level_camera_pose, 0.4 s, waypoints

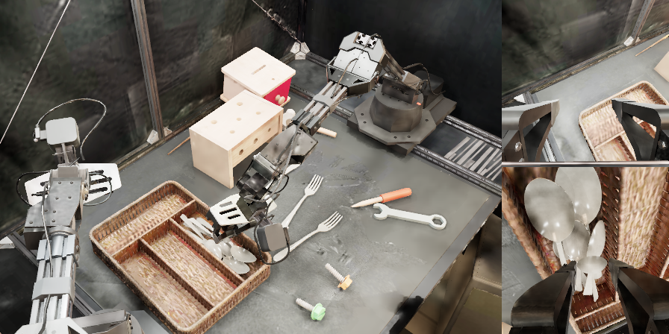R -60 854 681, -40 92 -2, -73 -33 -60, 27. L -322 697 675, -23 65 72, 95 0 30, 60. Camera 917, 0 69 72, 100 0 0
R485713420460592498427467440027 L419674419477565572595500530060

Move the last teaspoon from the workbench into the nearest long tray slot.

R486715420460592499428468438000
